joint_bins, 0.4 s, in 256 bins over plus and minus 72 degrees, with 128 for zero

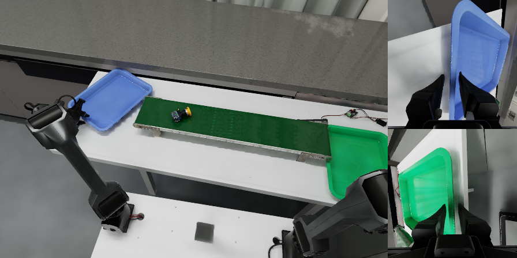R joints -74 91 -25 91 24 -58, 167 -531 25, 51 -30 -81, -83 7 -55, 26. L joints 52 124 -78 -51 46 23, 356 567 29, 56 -14 -82, 73 -38 57, 26. Camera -197 -5 866, 56 10 -82, 17 -99 -1

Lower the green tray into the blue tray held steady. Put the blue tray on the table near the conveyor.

128 128 128 130 128 126 65 128 128 128 128 128 128 65
